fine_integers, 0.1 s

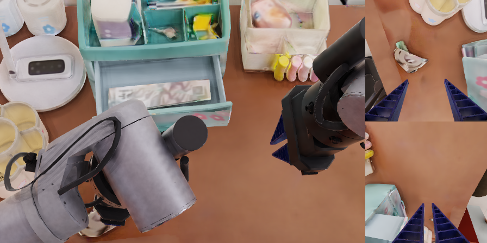R 426 -142 145, 17 17 -97, -98 1 -17, 17. L 408 113 131, 30 23 -93, 94 -23 24, 68. Camera 143 38 859, 43 -5 -90, -11 -99 0
42613,-14177,14524,-20519,20418,-25,1652,40785,11313,13091,23859,19428,6035,6751

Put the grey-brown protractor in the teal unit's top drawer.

42622,-14161,14512,-20513,20432,-24,1566,39921,13299,12110,21031,22857,4393,6798
